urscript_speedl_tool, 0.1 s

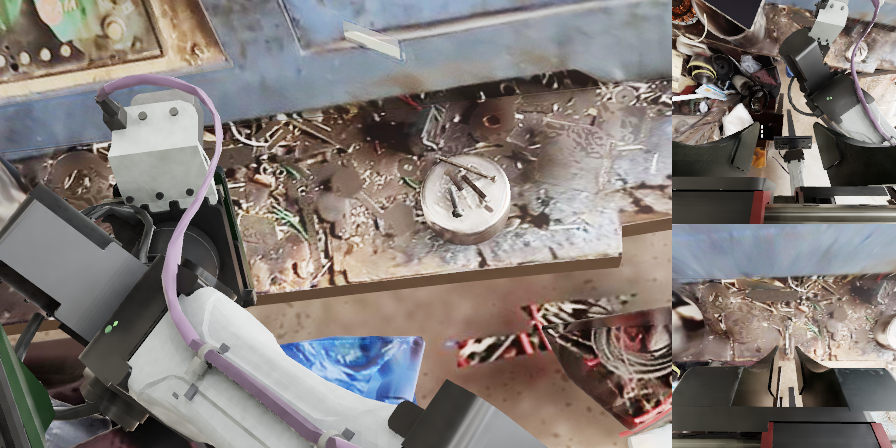R -217 671 247, -5 69 72, 100 1 6, 24. L -258 407 73, -10 87 49, 98 0 22, 87. Camera 714, -17 92 36, 98 18 0

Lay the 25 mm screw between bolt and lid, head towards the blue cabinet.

speedl(in_tool([0.016, 0.167, -0.033, 0.05, 0.11, -0.07]), a=5) # right
rq_move(178) # right
speedl(in_tool([0.000, 0.000, 0.000, 0.00, 0.00, 0.00]), a=5) # left
rq_move(0) # left
